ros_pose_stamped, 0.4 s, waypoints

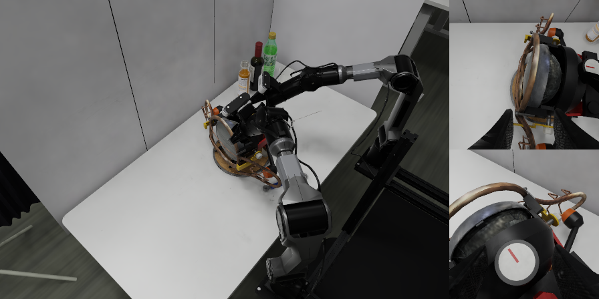R 405 -37 234, 61 50 -62, 61 -79 -3, 61. L 332 105 298, 57 -22 -79, -13 -98 18, 37. Camera -79 637 1054, 41 -46 -79, -74 -67 0
right_pose: {position: {x: 0.4046, y: -0.0373, z: 0.2340}, orientation: {x: -0.853, y: -0.285, z: -0.409, w: 0.154}}
right_gripper: {position: 0.0610}
left_pose: {position: {x: 0.3317, y: 0.1051, z: 0.2983}, orientation: {x: 0.947, y: -0.033, z: 0.303, w: 0.104}}
left_gripper: {position: 0.0372}

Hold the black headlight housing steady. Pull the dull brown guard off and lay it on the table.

right_pose: {position: {x: 0.4029, y: -0.0321, z: 0.2282}, orientation: {x: -0.795, y: -0.419, z: -0.383, w: 0.215}}
right_gripper: {position: 0.0622}
left_pose: {position: {x: 0.3692, y: 0.0908, z: 0.2972}, orientation: {x: 0.927, y: -0.112, z: 0.354, w: 0.055}}
left_gripper: {position: 0.0384}
